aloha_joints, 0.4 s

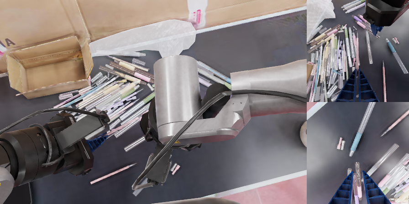R joints -76 -48 84 -114 109 -75 21, 294 -89 32, 0 0 -100, 41 91 0, 19. L joints -10 39 -24 -128 -127 -68 -65, 303 53 63, 27 -61 -74, -92 -38 -2, 4. Camera 146 -36 822, 28 -3 -96, -12 -99 0
[-0.177, 0.678, -0.419, -2.239, -2.214, -1.193, -1.142, 0.04, -1.333, -0.838, 1.469, -1.982, 1.904, -1.305, 0.371, 0.19]

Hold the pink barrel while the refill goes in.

[-0.177, 0.679, -0.420, -2.239, -2.214, -1.193, -1.142, 0.00, -1.333, -0.824, 1.482, -1.973, 1.911, -1.299, 0.351, 0.19]
